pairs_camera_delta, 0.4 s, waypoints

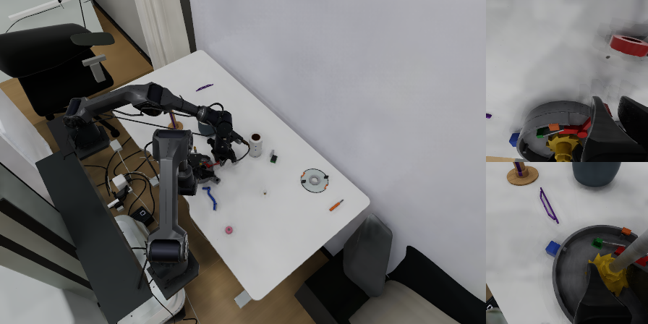R -180 21 1244, 4 -28 96, 100 4 -2, 34. L -93 -2 1270, -12 64 76, 74 57 -37, 21. Camera 1095, 0 -55 -84

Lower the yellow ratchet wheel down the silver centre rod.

R: position x=-1 y=-2 z=-1 rotation rx=+0.4 ry=+0.3 rz=-0.4 grip=+1 | L: position x=-7 y=-10 z=+7 rotation rx=+0.3 ry=-0.3 rz=-0.3 grip=+1
